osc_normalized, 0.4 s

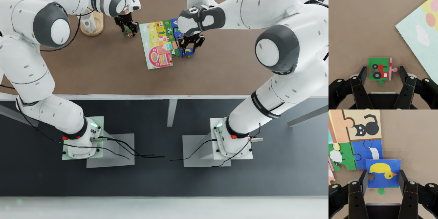R 405 -176 34, -14 1 -99, 12 -99 -3, 51. L 551 168 7, 0 0 -100, -45 -89 0, 70. Camera -250 -27 913, 33 -1 -94, 0 -100 1

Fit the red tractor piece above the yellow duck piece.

[-0.036, 0.030, 0.001, 0.012, 0.039, -0.448, 0.06, 0.000, 0.000, 0.000, 0.000, 0.000, 0.000, -0.60]
